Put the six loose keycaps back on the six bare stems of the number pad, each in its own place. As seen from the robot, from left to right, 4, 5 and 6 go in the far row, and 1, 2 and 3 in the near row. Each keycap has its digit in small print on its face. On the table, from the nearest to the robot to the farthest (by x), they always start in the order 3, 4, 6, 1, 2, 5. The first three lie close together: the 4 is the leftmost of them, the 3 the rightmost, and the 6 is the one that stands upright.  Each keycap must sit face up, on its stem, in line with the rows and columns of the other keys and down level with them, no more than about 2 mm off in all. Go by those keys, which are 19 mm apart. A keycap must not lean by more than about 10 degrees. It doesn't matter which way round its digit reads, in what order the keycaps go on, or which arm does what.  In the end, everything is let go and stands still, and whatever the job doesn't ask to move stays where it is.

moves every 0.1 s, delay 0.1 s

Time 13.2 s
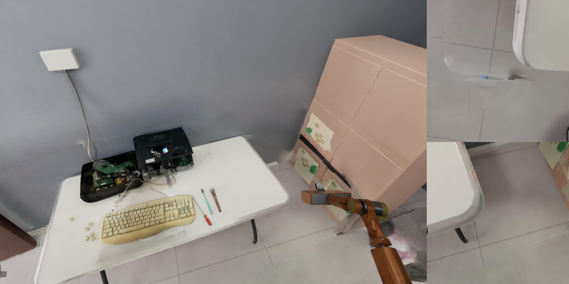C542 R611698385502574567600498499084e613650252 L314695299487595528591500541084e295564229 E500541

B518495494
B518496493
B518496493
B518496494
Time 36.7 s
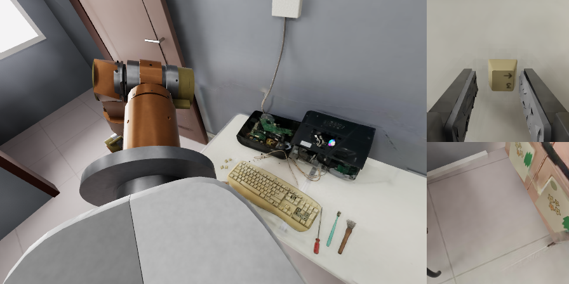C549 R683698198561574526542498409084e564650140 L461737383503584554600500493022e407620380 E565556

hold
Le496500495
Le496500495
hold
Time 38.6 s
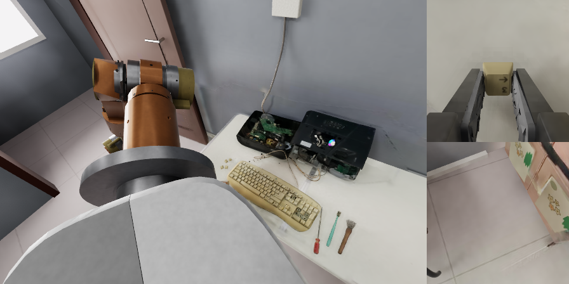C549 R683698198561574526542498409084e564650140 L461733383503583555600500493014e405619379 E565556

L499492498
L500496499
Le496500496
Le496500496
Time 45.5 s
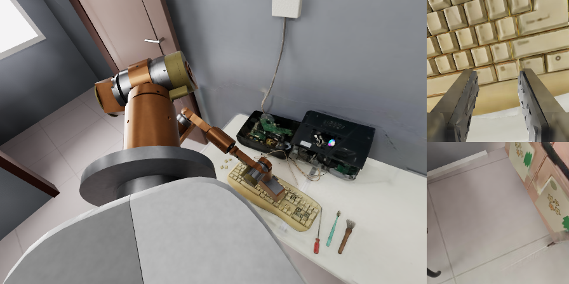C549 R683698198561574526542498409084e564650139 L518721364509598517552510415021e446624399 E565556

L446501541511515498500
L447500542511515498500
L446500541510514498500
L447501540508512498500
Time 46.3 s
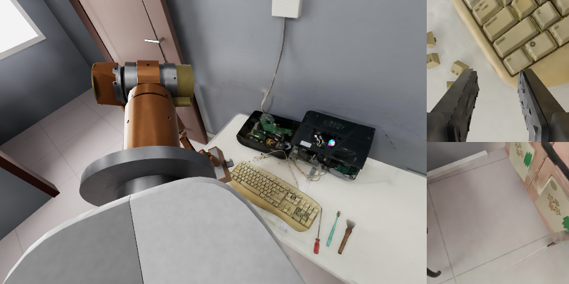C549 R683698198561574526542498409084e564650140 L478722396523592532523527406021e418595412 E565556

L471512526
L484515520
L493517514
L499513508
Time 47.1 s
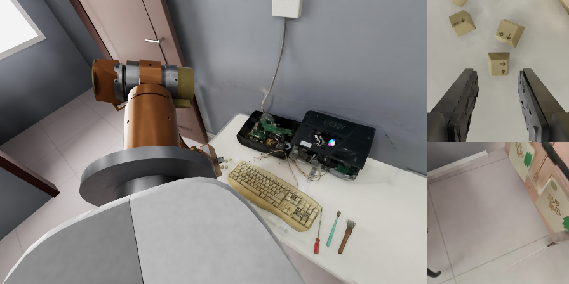C549 R683698198561574526542498409084e564650139 L468730408523591533521528407021e414593411 E565556

hold
L501504501
L502509503
L502511503
L502512503
L502510503
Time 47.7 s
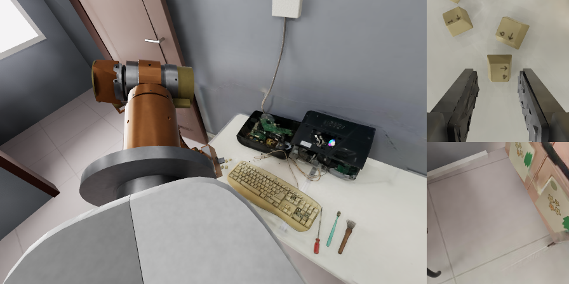C549 R683698198561574526542498409084e564650139 L468734409523591533521529407021e415595410 E565556

L502507502
L501505501
L500503501
hold
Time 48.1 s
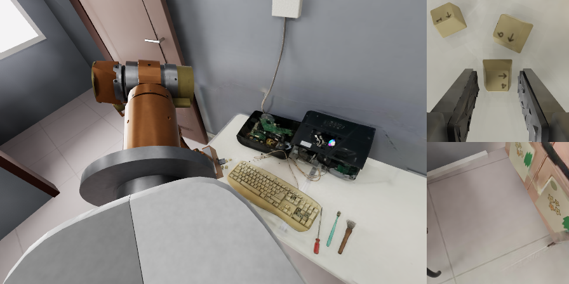C549 R683698198561574526542498409084e564650139 L469737410523591533521529407021e415598409 E565556

hold
hold
hold
L500500500500500500490
L500500500500500500490
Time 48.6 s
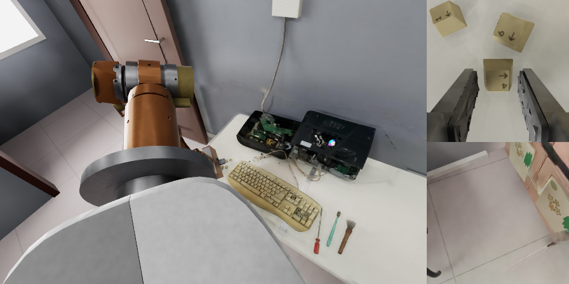C549 R683698198561574526542498409084e564650139 L469737410523591533521529407018e415598409 E565556

hold
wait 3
L499497500
L498494499499501500500
L497489499
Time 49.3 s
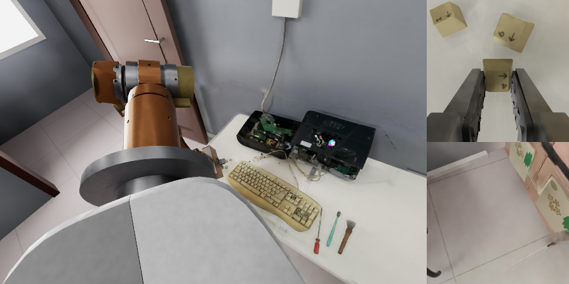C549 R683698198561574526542498409084e564650139 L469737410523591533521528406013e415597409 E565556

L497485498
L497487498
L498491499
L499495500
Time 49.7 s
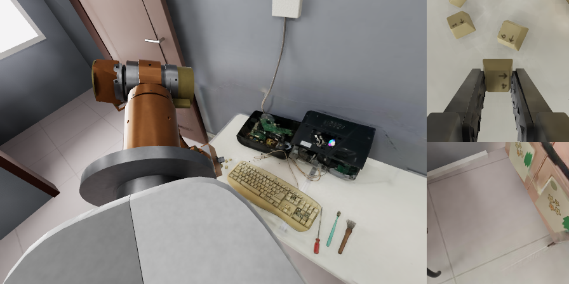C549 R683698198561574526542498409084e564650139 L468731409524592532521527406013e414593411 E565556

hold
hold
hold
L503497497
L506493495
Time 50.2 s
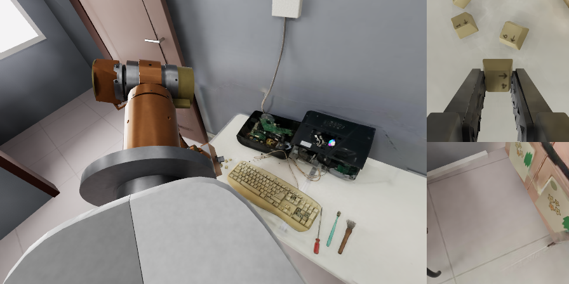C549 R683698198561574526542498409084e564650140 L468730409524592532521527406013e414592412 E565556

L515486488499498501500
L523481482498496501500
L536482474496493500500
L545484467494490501500
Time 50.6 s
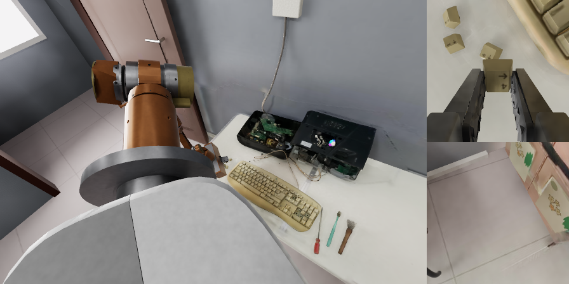C549 R683698198561574526542498409084e564650140 L475724403521593531525526407013e418593413 E565556

L551489462491487501500
L553494461490485501500
L553498460490484502500
L553499460489483502500
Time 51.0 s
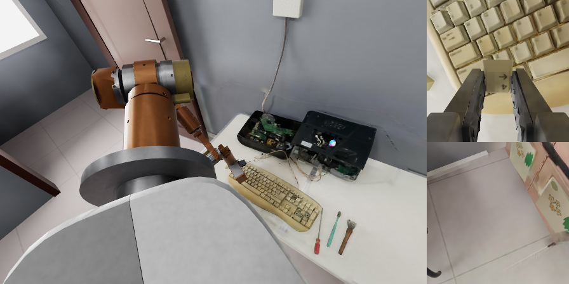C549 R683698198561574526542498409084e564650139 L495721386512597523543515411013e430604412 E565556

L554499459489483502500
L554499459490484501500
L554499459490485501500e540536475
L554499459491487502500
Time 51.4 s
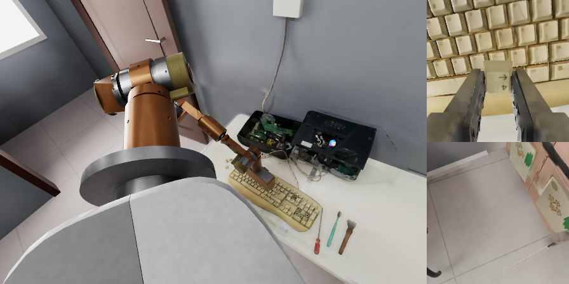C549 R683698198561574526542498409084e564650139 L518720368505599509564504423013e447620404 E565556

L551499460493490501500
L548500462495492500500
L543502467498496500500
L539503471
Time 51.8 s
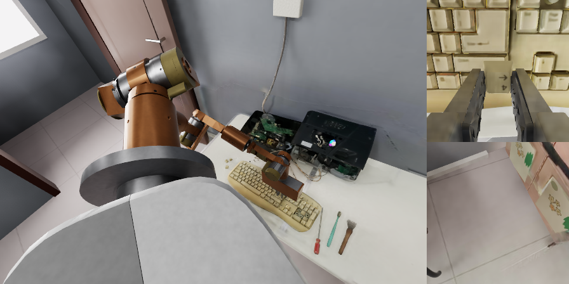C549 R683698198561574526542498409084e564650139 L538721352503600501574498433013e464631393 E565556

L532507477
L527510480
L519511485
L513512489
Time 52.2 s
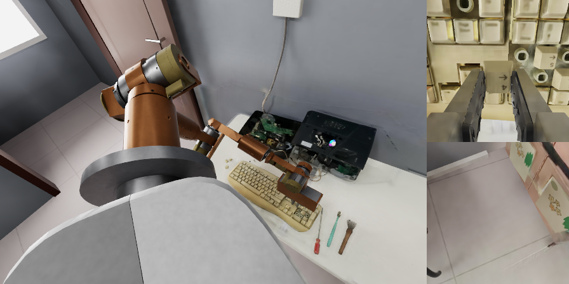C549 R683698198561574526542498409084e564650139 L551725343502600501575499433013e477636384 E565556

L507510495
L504506498
L502503499
hold
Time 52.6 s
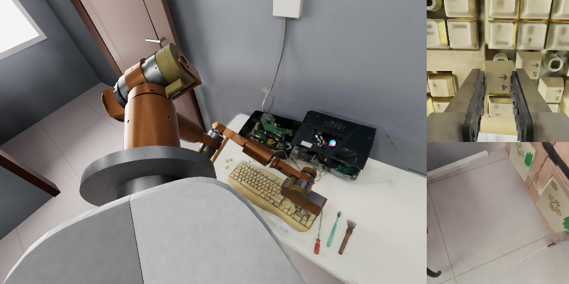C549 R683698198561574526542498409084e564650139 L553728341502600501575499434013e480637381 E565556

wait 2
L500501500
L500504500
L501505500
L501505500
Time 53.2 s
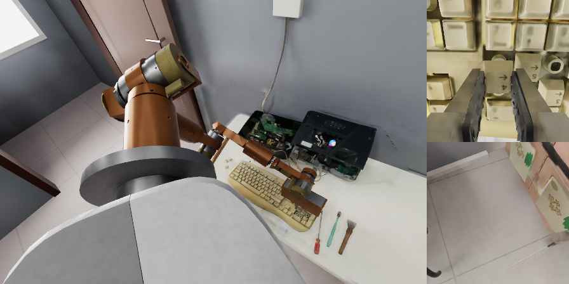C549 R683698198561574526542498409084e564650139 L553730340502600500575499434013e480637380 E565556

L500505500
L499504500
L499503500
L500503500
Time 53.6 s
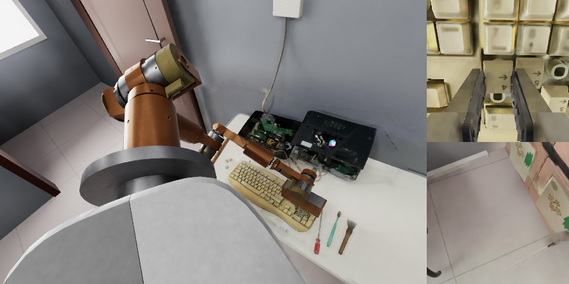C549 R683698198561574526542498409084e564650139 L554731341502600500575498434013e480638380 E565556

L500502500
hold
hold
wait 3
L500500500499500500509
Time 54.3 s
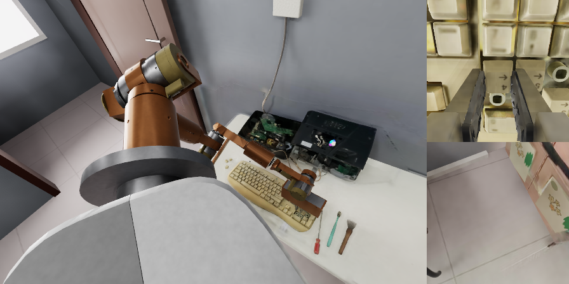C549 R683698198561574526542498409084e564650139 L554732341502600500575498434013e480638380 E565556

L501500500499500500509
hold
hold
hold
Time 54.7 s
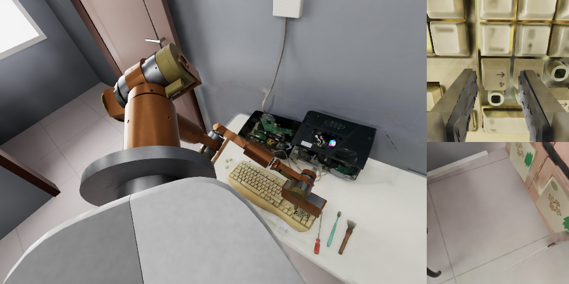C549 R683698198561574526542498409084e564650139 L554732340503600500575498434021e480638380 E565556

hold
L500496501501501500500
L500492502
L495489507
L489488511
L479484519500499499500
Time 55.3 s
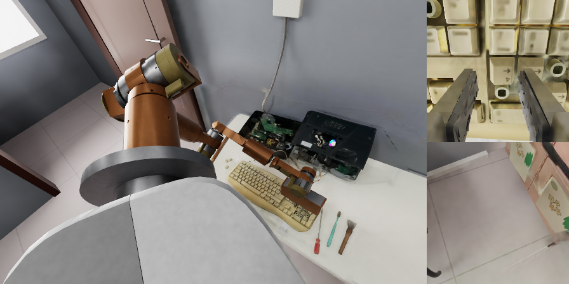C549 R683698198561574526542498409084e564650139 L553728342503600501574498433021e478636383 E565556

L469482526500498500500
L459485536500494501500
L453489541500491501500
L450494542500489501500
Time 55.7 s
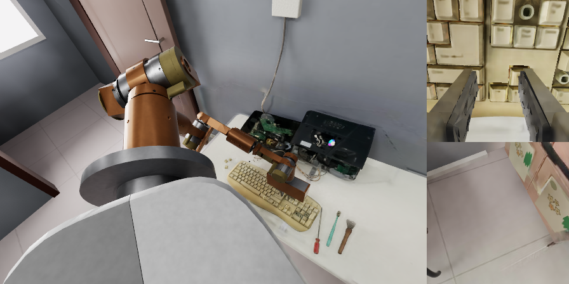C549 R683698198561574526542498409084e564650139 L539721355503600501578498438021e464631393 E565556

L449498543500487501500
L449500543500487501500
L449500543500486501500
L449500543500486501500
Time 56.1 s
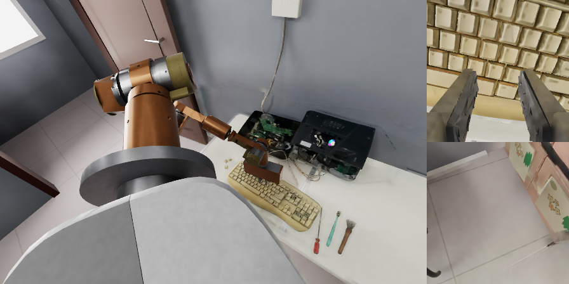C549 R683698198561574526542498409084e564650139 L518720373502600501589499454021e442621402 E565556

L449501543499487501500
L449501543499488501500
L449500543500489501500
L453502539500492501500
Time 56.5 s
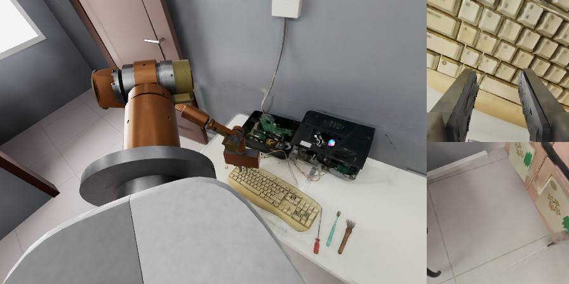C549 R683698198561574526542498409084e564650140 L494720394501600500596499473021e423606408 E565556

L457504535500495501500
L465508529
L471513524
L482516515
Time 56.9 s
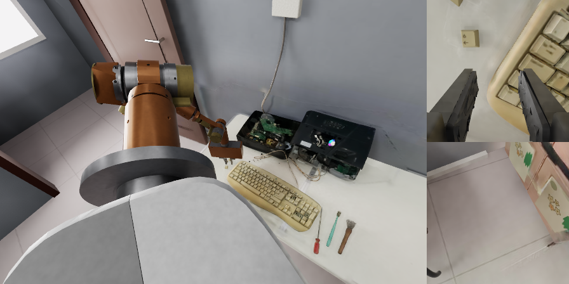C549 R683698198561574526542498409084e564650140 L480723406501600500598499478021e415597410 E565556

L489518508
L495514504
L499509501
L501504500
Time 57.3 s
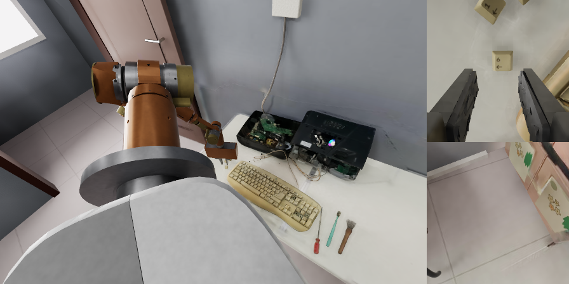C549 R683698198561574526542498409084e564650140 L475730410500600500598500478021e414598409 E565556

hold
hold
hold
L501504500
L501509500
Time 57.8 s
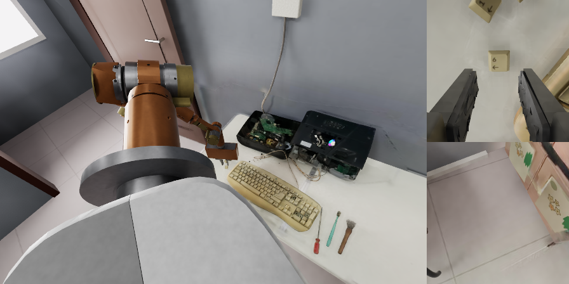C549 R683698198561574526542498409084e564650140 L476730409500600500598500478021e414599408 E565556

L500511500
L500512500
L501510500
L501508499
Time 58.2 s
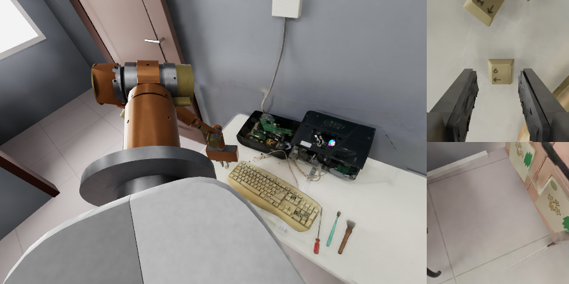C549 R683698198561574526542498409084e564650140 L475735410500600500598500478021e416602407 E565556

L501505499
L501503499
hold
hold
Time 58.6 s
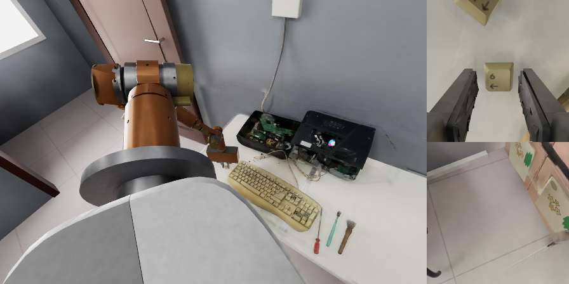C549 R683698198561574526542498409084e564650140 L476737409500600500598500478021e416604406 E565556

hold
hold
L500500501500499500490
L500500500500499500490
hold
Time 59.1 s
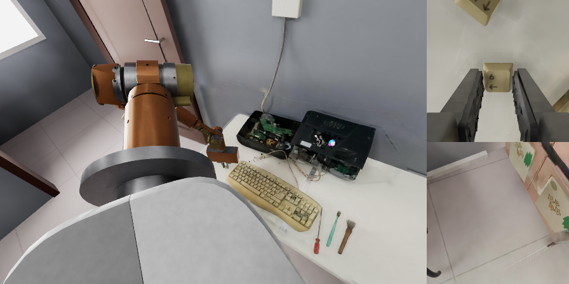C549 R683698198561574526542498409084e564650140 L476737409500600500598500479014e416604406 E565556

hold
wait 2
L499497501500501501500
L498495501
L499489501
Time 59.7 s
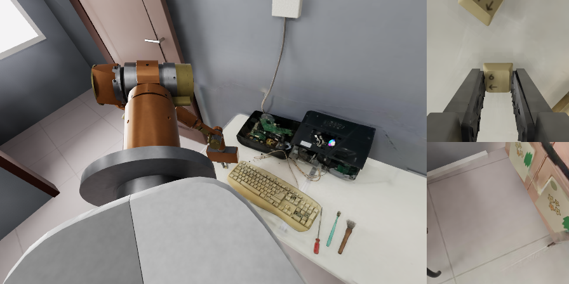C549 R683698198561574526542498409084e564650140 L475737410499600500598501478013e416603406 E565556

L500484500
L500487501
L499491501
L499495500
